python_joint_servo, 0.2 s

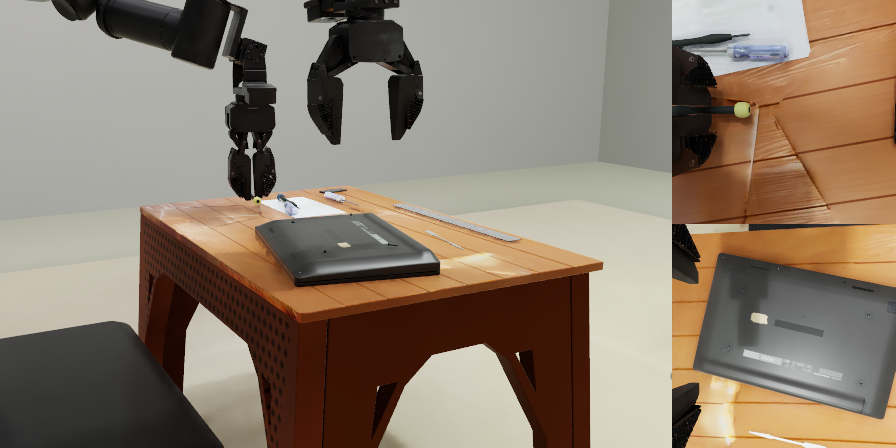R joints -40 -54 70 -128 35 69 84, 338 -222 157, 1 0 -100, 100 0 1, 82. L joints -30 43 -68 -106 -36 47 -72, 346 195 34, 1 0 -100, -98 19 -1, 8. Camera -176 -1091 284, 46 86 -22, 88 -48 -1
right.servo_j([-0.702, -0.934, 1.218, -2.240, 0.604, 1.212, 1.464])
right.gripper.move(0.082)
left.servo_j([-0.528, 0.756, -1.180, -1.849, -0.634, 0.820, -1.251])
left.gripper.move(0.008)

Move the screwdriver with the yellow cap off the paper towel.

left.servo_j([-0.519, 0.747, -1.181, -1.828, -0.631, 0.809, -1.234])
left.gripper.move(0.000)
